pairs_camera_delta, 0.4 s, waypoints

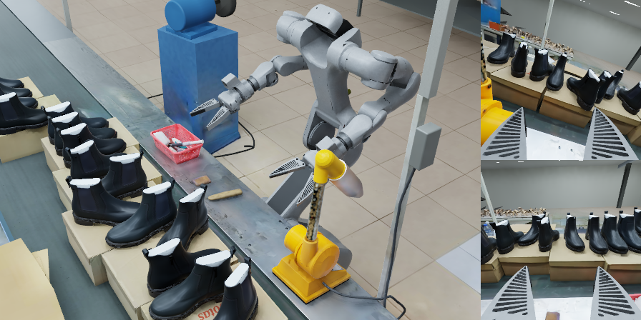R -153 -152 2068, -78 58 -23, -54 -45 71, 119. L 143 93 1716, -78 59 -21, -62 -66 42, 119. Camera 1312, 0 -83 -56

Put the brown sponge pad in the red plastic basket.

R: position x=+1 y=+20 z=+10 rotation rx=-4.3 ry=+3.8 rz=-4.8 grip=-18 | L: position x=-18 y=+13 z=-21 rotation rx=-5.1 ry=-0.9 rz=-1.8
